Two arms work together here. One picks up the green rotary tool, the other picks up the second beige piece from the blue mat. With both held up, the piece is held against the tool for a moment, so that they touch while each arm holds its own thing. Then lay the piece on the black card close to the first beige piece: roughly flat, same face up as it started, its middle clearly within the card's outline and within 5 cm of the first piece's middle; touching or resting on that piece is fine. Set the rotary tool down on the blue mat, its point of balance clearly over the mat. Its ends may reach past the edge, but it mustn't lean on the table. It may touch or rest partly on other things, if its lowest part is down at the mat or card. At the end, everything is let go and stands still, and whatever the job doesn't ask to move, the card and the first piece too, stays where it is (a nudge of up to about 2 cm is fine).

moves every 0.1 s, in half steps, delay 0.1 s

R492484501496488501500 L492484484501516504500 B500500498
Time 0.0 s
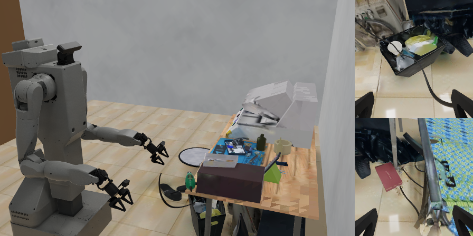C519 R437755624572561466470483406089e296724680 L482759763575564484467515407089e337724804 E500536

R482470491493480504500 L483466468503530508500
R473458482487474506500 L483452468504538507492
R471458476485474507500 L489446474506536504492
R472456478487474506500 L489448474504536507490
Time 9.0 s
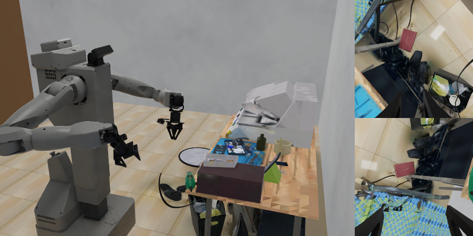C519 R448685613538586536591458504074e319646581 L495687689492594468452524584025e473663808 E500557

B520503500
B520503500
B520503500
B520503500
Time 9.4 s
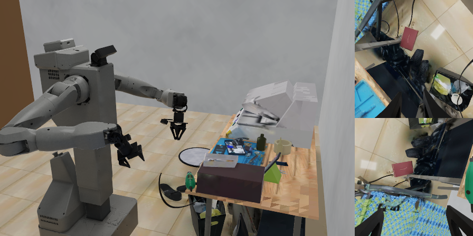C519 R452685612538586536591458504074e324646579 L500687688492594468452524584025e478663806 E500557

B520503500
B520503500
B520504500
B520504500
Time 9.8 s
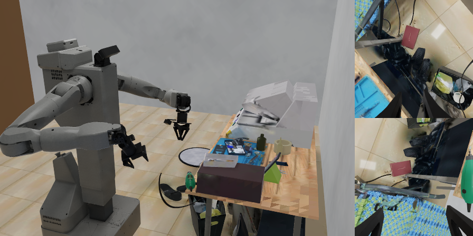C519 R457685611538586536591458504074e329646578 L505687686492594468452524584025e483663805 E500557

B520504500
B520503500
B520503500
B520503500
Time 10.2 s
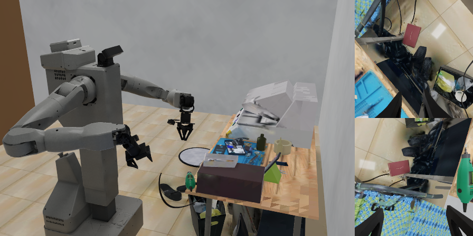C519 R462685610538586536591458504074e334646577 L510687686492594468452524584025e488663804 E500557

B520503500
B520503500
B520503500
B519503500
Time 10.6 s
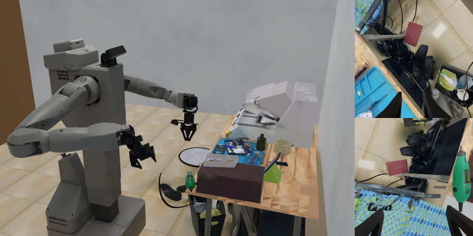C519 R467685609538586536591458504074e339646576 L515687684492594468452524584025e492663803 E500557

B519503500
B519503500
B520503500
B520503500
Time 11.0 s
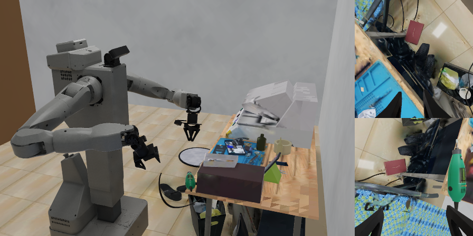C519 R472685608538586536591458504074e343646575 L519687683492594468452524584025e497663802 E500557

B520503500
B520503500
B520503500
B520503500
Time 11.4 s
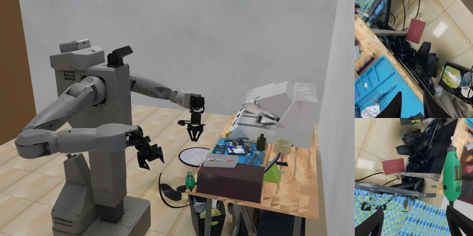C519 R476685607538586536591458504074e348646574 L524687682492594468452524584025e502663801 E500557

B520503500
B520503500
B520503500
B520503500
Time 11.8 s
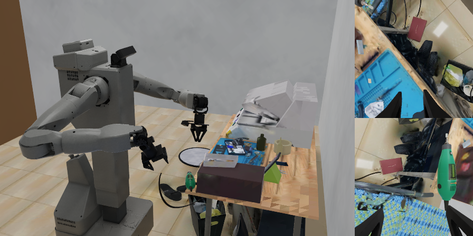C519 R481685606538586536591458504074e353646573 L529687681492594468452524584025e507663800 E500557

B520503500
B520504500
B520504500
B520504500
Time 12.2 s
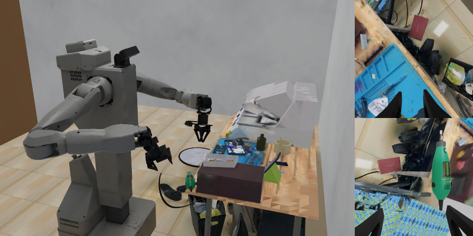C519 R486685605538586536591458504074e358646572 L534687680492594468452524584025e512663799 E500557

B520503500
B520503500
B520503500
B520503500
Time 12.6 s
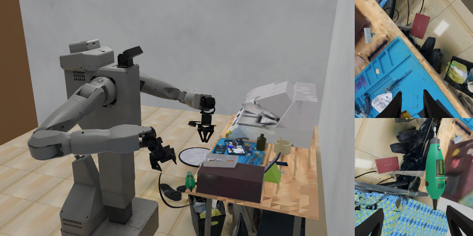C519 R491685604538586536591458504074e363646571 L538687679492594468452524584025e516663798 E500557

B520503500
B520503500
B520503500
B520503500
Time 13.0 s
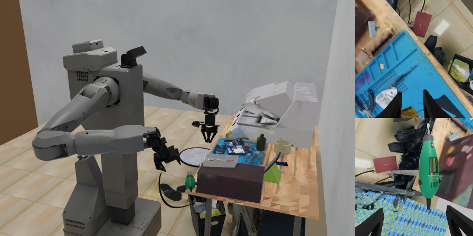C519 R496685602538586536591458504074e367646569 L543687678492594468452524584025e521663796 E500557

B520503500
B520503500
B520503500
B520503500
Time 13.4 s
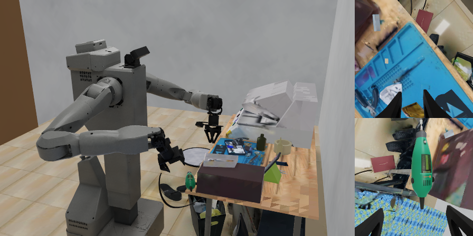C519 R500685601538586536591458504074e372646568 L548687677492594468452524584025e526663795 E500557

B520503500
B515503500
B510502500
B505502500
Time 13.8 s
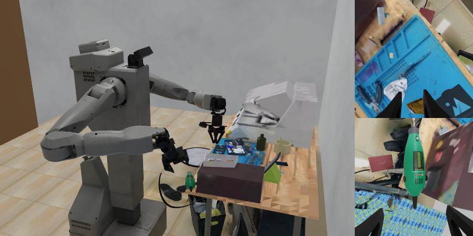C519 R505685600538586536591458504074e377646567 L553687676492594468452524584025e530663794 E500557

hold
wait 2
R506516513499500498492 L504514480506502498500
R511532526499500498492 L507528460511502494500
R513542533498502501495 L507538439514504491500
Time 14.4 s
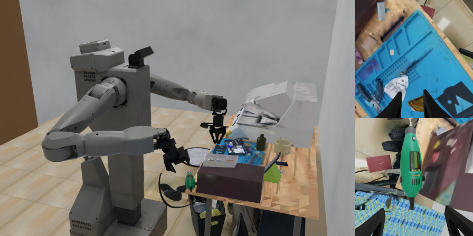C519 R506687601539585536590457503068e378647567 L555688674494595470452523584025e532663792 E500557

R518536534 L499540429513504494500e526474426
R524520528 L501530441511504494500e524466439
R523520524 L511522450510502492500
R520528521 L512518454509502490500
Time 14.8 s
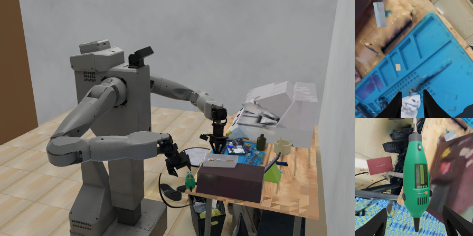C519 R509695608538586535591458503066e381653568 L554698663497598480455517588025e535660779 E500557

R518528517 L508526461510502492500
R512514511 L493522473508502497500e510476467
R510512505 L492520484509502501500e514470472
R508516504 L503514489513500502500
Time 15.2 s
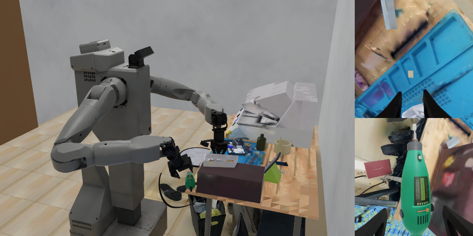C519 R511700612538585536591458504066e384660571 L555703657501599487457512589025e537657771 E500557

R511514503 L511508490513498500500
R508516506 L500514487509500501500
R506514504 L490518491509502501500e508474478
R505510503 L492518494509502501500e511468484
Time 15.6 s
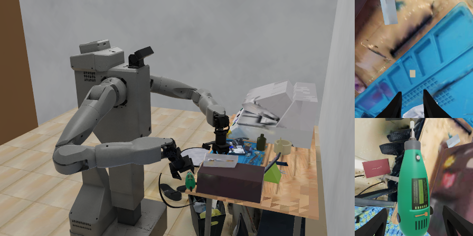C519 R513702612539585535590457504066e385662572 L557705656500600494456506590025e538654766 E500557

R507510502 L501508496506500500500
R505512503 L506498492504498499500
R505510503 L500506494
R503506501 L496506495e505482490
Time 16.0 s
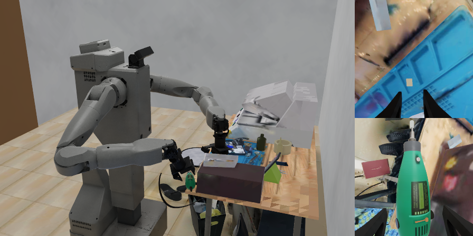C519 R514704613539585535590457504066e386664572 L556708656500600499456501590025e540650764 E500557

L496506499e505482496
hold
L503494497
L501498497
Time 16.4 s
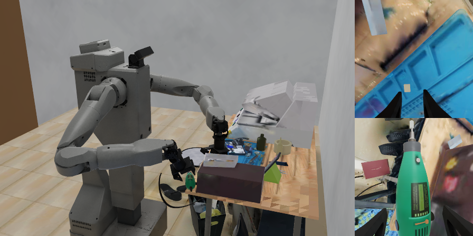C519 R514704613539585535590457503066e386665573 L555709656500600500456500590025e540648763 E500557

hold
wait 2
R502506499 L501504497
R504512501 L501508497
R505516503 L501510496
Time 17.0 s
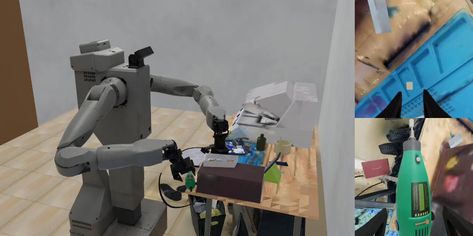C519 R514705613539585535590457503066e386665573 L556709656500600499456501590025e540648763 E500557

R503508503 L499508496e502490493
R503506503 L499508496e504488492
R505508503 L497508499
R505514503 L503504495
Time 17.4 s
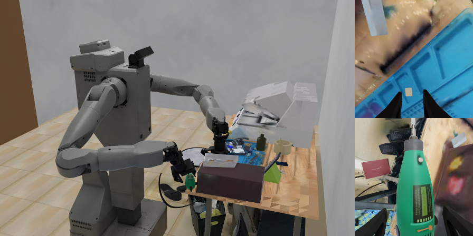C519 R515707613539585535591458503066e387667573 L556712656500600500456500590025e540648762 E500557

R506514504 L501506496
R506514504502498499500 L499510496
R508512504 L497512497
R508512504 L497510497
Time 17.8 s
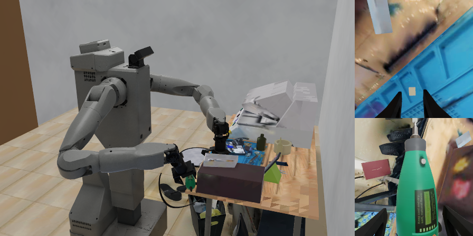C519 R515710614538585535591458503066e388669575 L557712655500600499455501589025e540648762 E500557

R506512506 L497508499
R507510508 L497508499
R504506505 L497510499
L497512499
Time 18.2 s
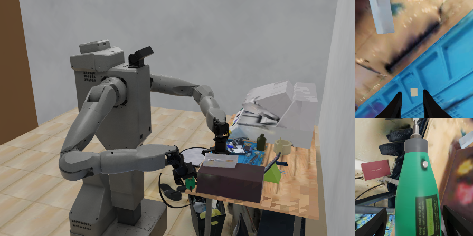C519 R516712615538585535591458503066e389671575 L557712655500600499455501589025e540648762 E500557

L496512499
L496512501
L496512501
L498512501
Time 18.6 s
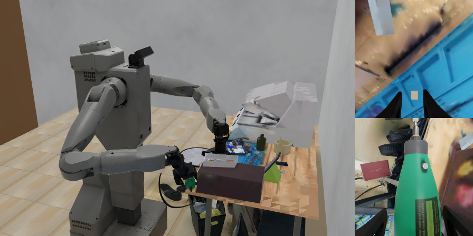C519 R517712615538585536591458503066e389671576 L557713654500600499455501589025e540648762 E500557

L498512501
L496512501
L496512499
L496514499
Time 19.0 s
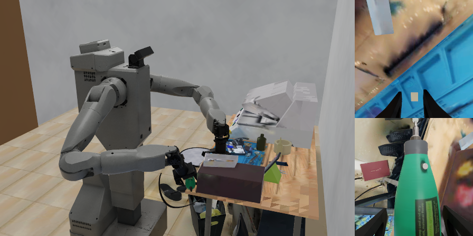C519 R517712615538585536591458503066e389671576 L557714654500600499455501589025e540649762 E500557

L496514499
L500500500
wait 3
R502500499500500500491 L496500499
R503498501500500500491 L492498496
R503498501500500500490 L492502496500500500488
R501500502500500500495 L492504496500500500488
R501500502500500500460 L495504497500500500488
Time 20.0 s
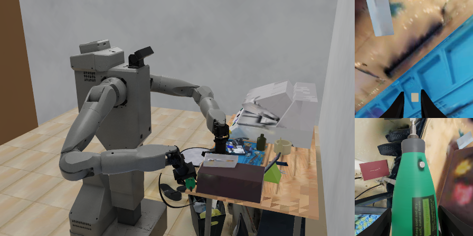C519 R517712615539585535590457503053e389671576 L557714654500600499455501589016e540649761 E500557

R501502502500500500460 L497502499500500500495
R501502502500500500460 L496502501
R501502502500500500460 L496502501
R498502501500500500460
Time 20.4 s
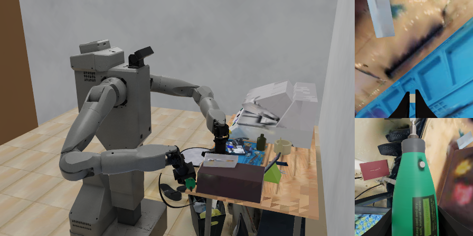C519 R517712615539585535590457503048e389671576 L557714654500600499455501589007e540649761 E500557

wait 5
R498486501 L499488498496500499500
R494474502 L499474498491500499500
R487452506 L499452504483498499500
R482430510 L508432512475492502500
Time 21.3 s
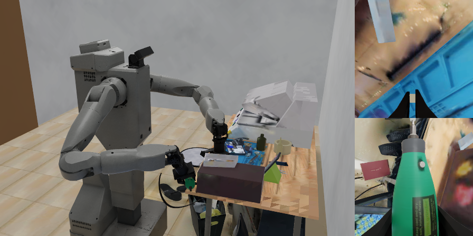C519 R516712616537586535591459503048e389671575 L555712653501600495456505590007e540649763 E500557

R496412527503508495490 L512428536475484513500
R506410544504516492490 L515436556479476520500
R514438567506518492490 L517458562486476522500
R522460579509518490490 L515470556487480519500
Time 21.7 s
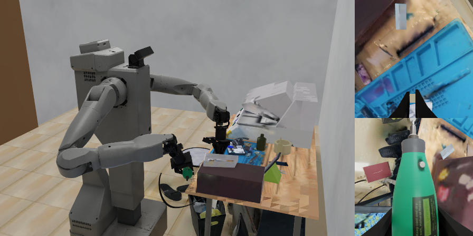C519 R514699621541585533591459495048e388668574 L557698659494598479445514582007e540648776 E500557

R527472573509518489490 L508476544489484516500
R528474571507518489490 L503474539489484516500
R531472572507520489490 L507472540487482517500
R535470573509520489490 L506472538486484515500
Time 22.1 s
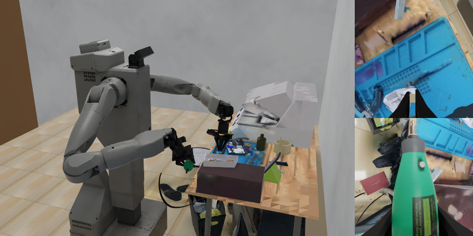C519 R518697635548582531588456480048e393677578 L558693667485594470434514574007e538650788 E500557

R534470575509520489490 L513474544488482515500
R533472573507522489490 L509474546489482516500
R532470571506520487490 L508472542487484517500
R536468570508518487490 L510474541487484517500
